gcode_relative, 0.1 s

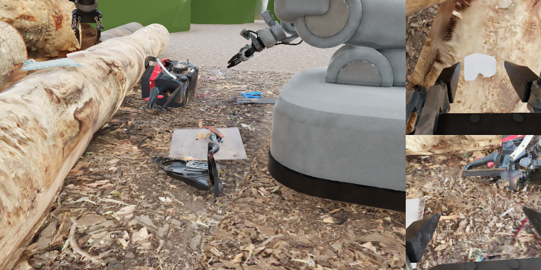R 304 -345 219, 79 19 -58, 25 -97 2, 101. L 719 -41 321, 30 -33 -89, -74 -67 0, 57. Camera -86 1045 444, 31 -89 -34, -94 -33 0

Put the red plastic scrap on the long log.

T2 G91 G1 X-10.4 Y-0.4 Z11.8 A0.8 B-0.2 C-3.6 S57.1
